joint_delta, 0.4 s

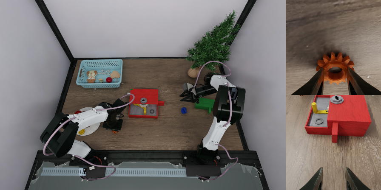R joints -10 111 75 -69 -55 -109, 325 -224 108, 0 83 -55, 100 0 -1, 28. L joints -38 84 41 -47 0 -27, 168 179 21, 1 0 -100, -18 -98 0, 28. Camera -168 -8 952, 52 2 -85, 0 -100 -2

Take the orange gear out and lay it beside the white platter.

R500500500500500500501 L500502504498500500512
